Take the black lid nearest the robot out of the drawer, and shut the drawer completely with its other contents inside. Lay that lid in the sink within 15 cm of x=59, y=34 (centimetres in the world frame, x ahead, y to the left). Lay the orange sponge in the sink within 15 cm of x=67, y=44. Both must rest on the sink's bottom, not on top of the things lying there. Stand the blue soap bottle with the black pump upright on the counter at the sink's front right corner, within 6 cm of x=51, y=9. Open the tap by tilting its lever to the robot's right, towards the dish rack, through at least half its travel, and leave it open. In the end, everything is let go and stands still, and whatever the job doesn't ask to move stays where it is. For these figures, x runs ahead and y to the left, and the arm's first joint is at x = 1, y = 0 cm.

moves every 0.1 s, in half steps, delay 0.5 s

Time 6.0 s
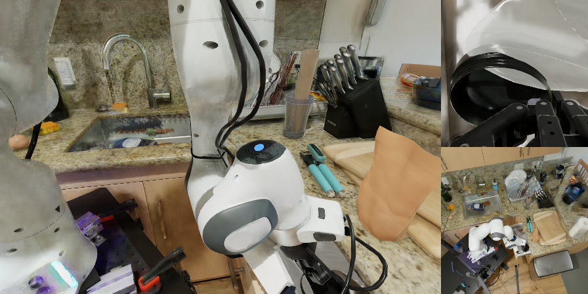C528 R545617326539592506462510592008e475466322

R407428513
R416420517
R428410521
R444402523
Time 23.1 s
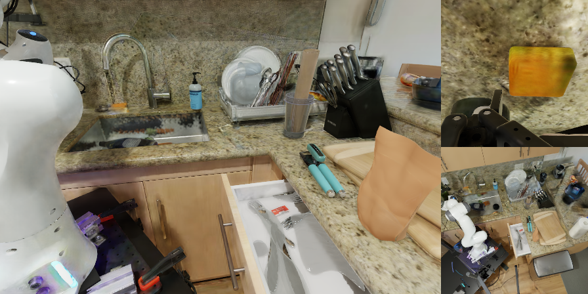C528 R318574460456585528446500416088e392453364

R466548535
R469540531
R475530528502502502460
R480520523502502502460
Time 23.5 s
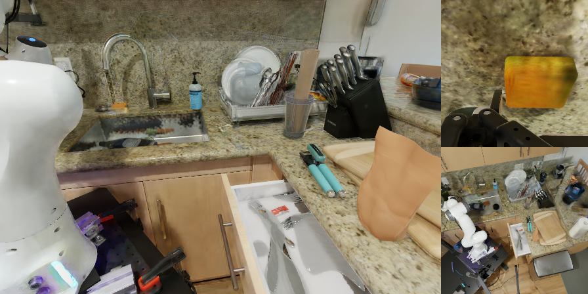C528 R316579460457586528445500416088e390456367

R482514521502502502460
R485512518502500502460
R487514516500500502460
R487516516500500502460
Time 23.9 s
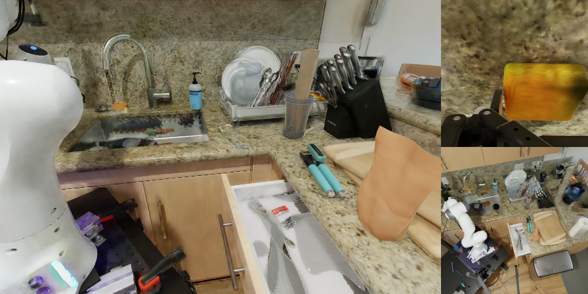C528 R314585462457586528445500416086e388459371

R490514515500500502460
R492512511
R495510505
R498508502
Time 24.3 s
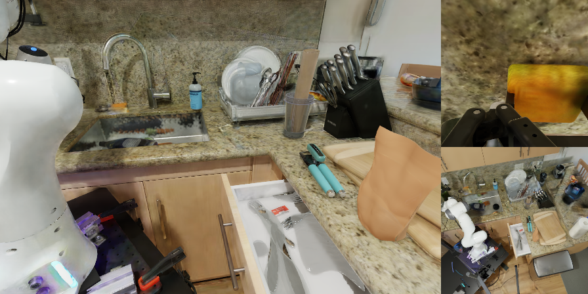C528 R313585463457585529445500416066e388461372

R500506498
R503498494
R506488491
R515468482
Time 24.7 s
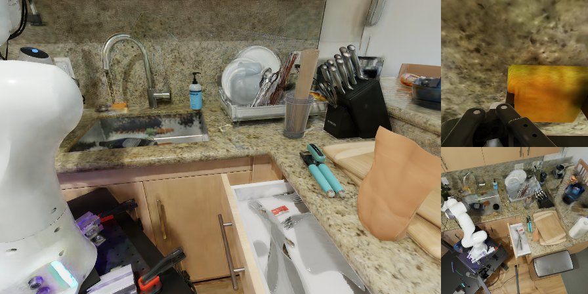C528 R311586465456585529445500416066e387462373

R524446474
R539434460
R553424446
R563426433
R568432428
R559446433
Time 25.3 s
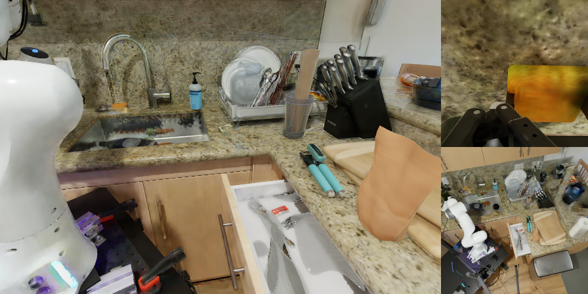C528 R311585466456585529445500417066e387462373

R550456439
R537468449
R527476458
R520482465
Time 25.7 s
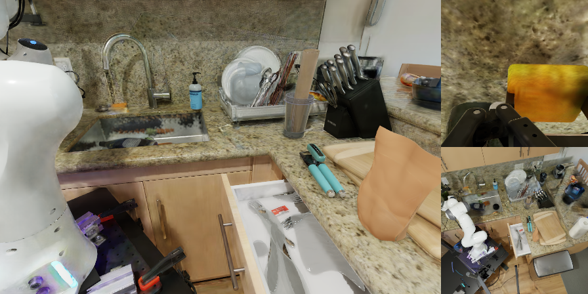C528 R315578464456584531444501417066e390457369

R517484470
R514482478
R508482485
R505486493
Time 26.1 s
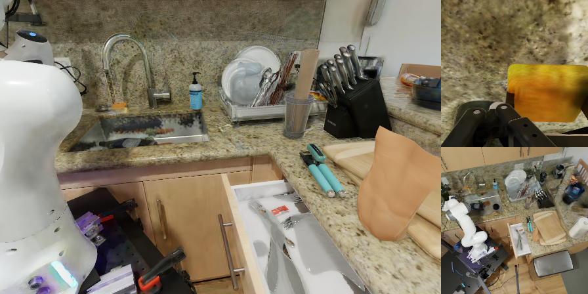C528 R320574459457585530444501417066e394452364

R500494498
hold
R497504504
R497506506
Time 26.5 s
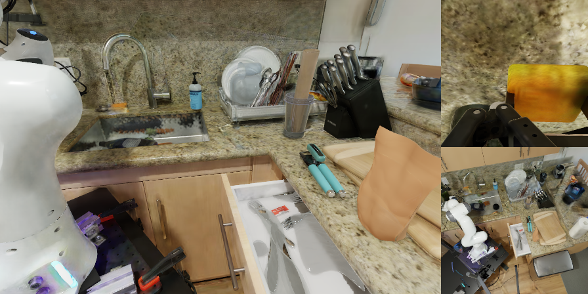C528 R322573456456585529445500417066e395450361

R497504506
R497504506
R497504506
R497504506
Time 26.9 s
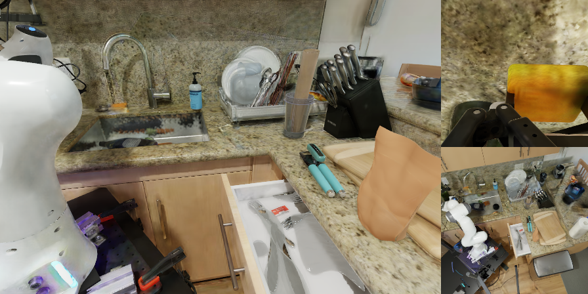C528 R323571455456585529445500416066e396449359

R497504506
R497504506
R497502506
R497500506
R497500506
R497500504
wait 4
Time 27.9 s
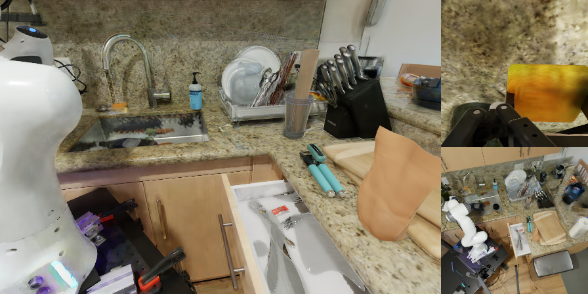C528 R322572455456585528445499416066e396449359

R513498508502504500490
R524498516502508500490
R557496535500516500490
R585494552500524500490
R620492570500536500490
R643490580498544502490
R655490580498546502490
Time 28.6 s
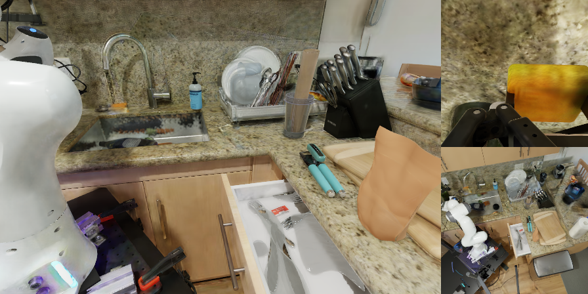C528 R323572456456585529445499417066e396450360

R658490578498548502490
R658492574498548502490
R657494570500548502490
R657500568500548502490
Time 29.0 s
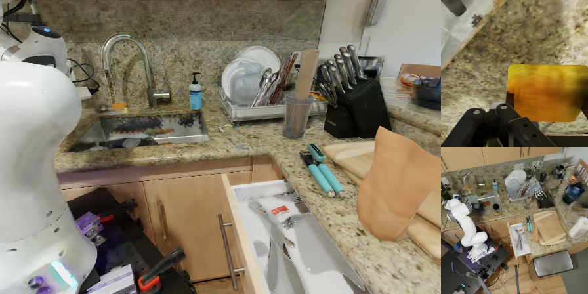C528 R336572464460585534436500423066e398450361

R660506566500548500490
R662512564500548500490
R662518562500548500490
R662522560500548500490
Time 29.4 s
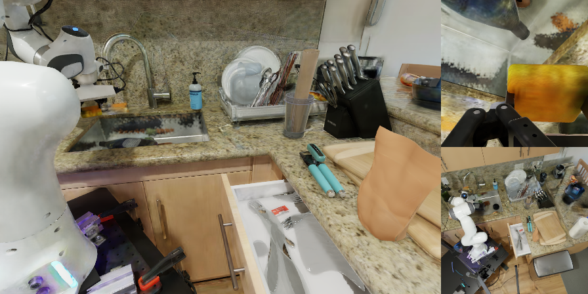C528 R361571477468585542420499440066e403450363

R665524559500548500490
R667528555500546498490
R668530551500546498490
R667532547500546498490
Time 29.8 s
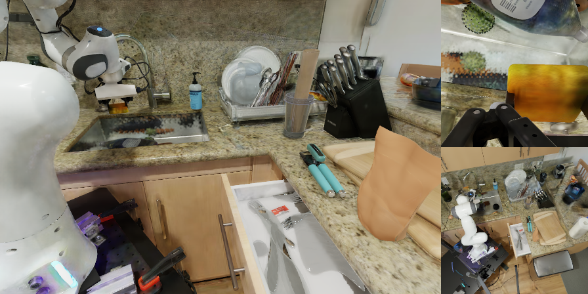C528 R387571486479585548408499461066e407451366

R663534544500546498490
R645552544500540498490
R629568545502536498490
R599600550502528498490
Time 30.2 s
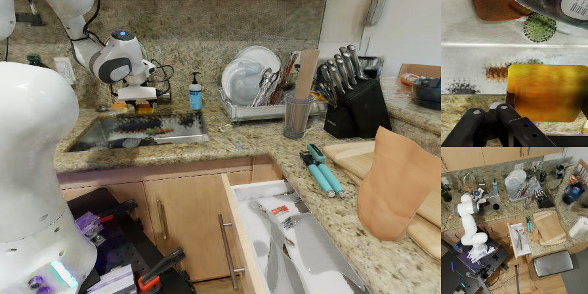C528 R413575494491585552401499484066e410455371

R578624555502522498490
R553640561502516498490
R536646565502512500490
R522636562504508501490
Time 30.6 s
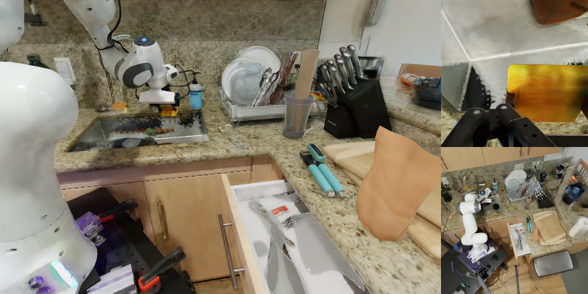C528 R437580499502585552400499505066e413461378

R515624561504506501490
R510598550506504499490
R507576542506504499490
R503554533
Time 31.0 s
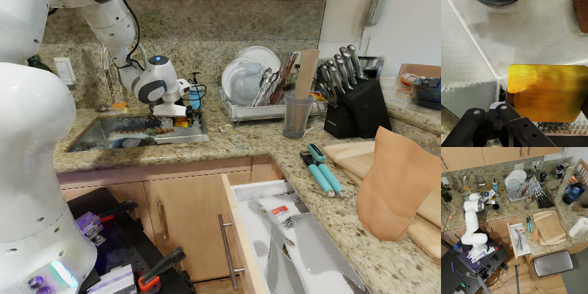C528 R450597503508586550401500515066e418474389

R502542525
R501530518
R502526514
R500516512
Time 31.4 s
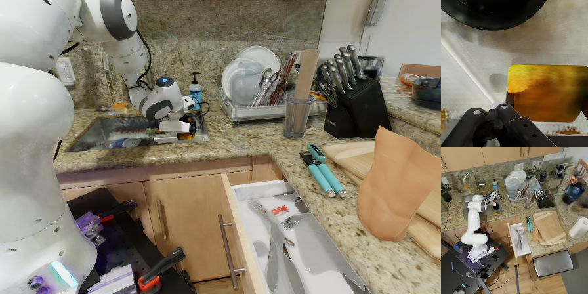C528 R452616509509586550401500517066e421490397

R501510508
R499508506500500500522
R499506504500500500522
R498508502500500500522
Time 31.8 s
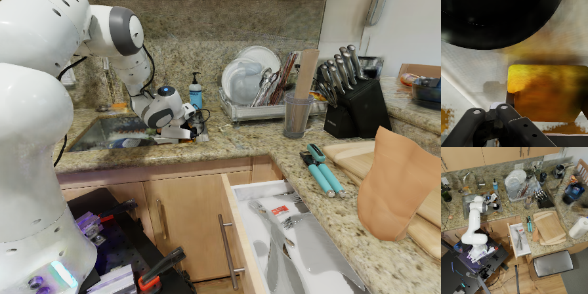C528 R452624511509585551402500518066e422497400

R498506502500500500514
R500502502500500500505
hold
R500496502
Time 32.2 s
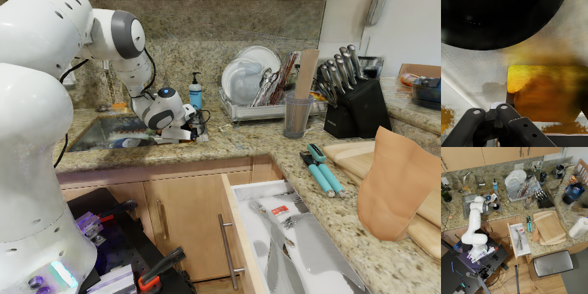C528 R452624512509585552402500518070e423499400

R500496502
hold
hold
hold
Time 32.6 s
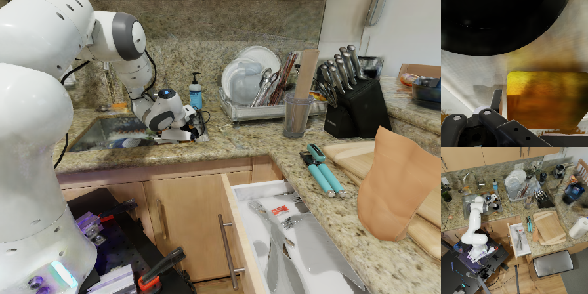C528 R452626512509585551402500518088e423500400

hold
hold
hold
hold
